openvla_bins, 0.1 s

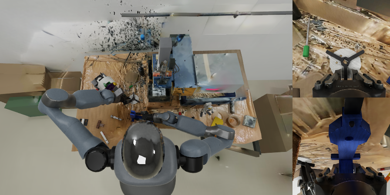R -92 146 1288, -84 0 54, -22 91 -35, 34. L -127 22 1351, 45 9 89, 49 81 -33, 24. Camera 1283, -1 -36 -93

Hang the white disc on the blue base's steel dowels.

128 128 128 128 128 128 45 128 128 128 128 128 128 52
